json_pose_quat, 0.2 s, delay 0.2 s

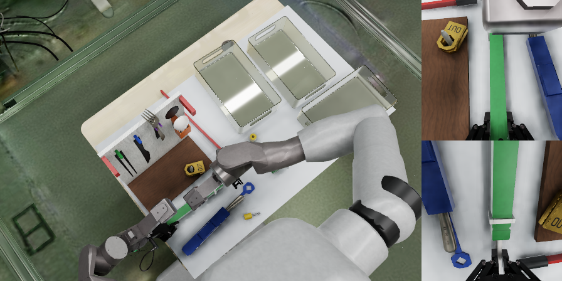R 279 -181 24, 6 -11 -99, 100 -5 7, 6. L 289 29 19, -4 -64 -76, -100 5 1, 23. Camera 109 34 1206, 23 -20 -95, -64 -77 0
{"right": {"position": [0.279, -0.181, 0.024], "rotation": [0.061, 0.724, 0.687, -0.014], "gripper": 0.006}, "left": {"position": [0.289, 0.029, 0.019], "rotation": [0.252, 0.649, -0.678, 0.234], "gripper": 0.023}}

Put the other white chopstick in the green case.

{"right": {"position": [0.280, -0.168, 0.022], "rotation": [0.061, 0.724, 0.687, -0.015], "gripper": 0.000}, "left": {"rotation": [0.253, 0.649, -0.678, 0.234], "gripper": 0.000}}
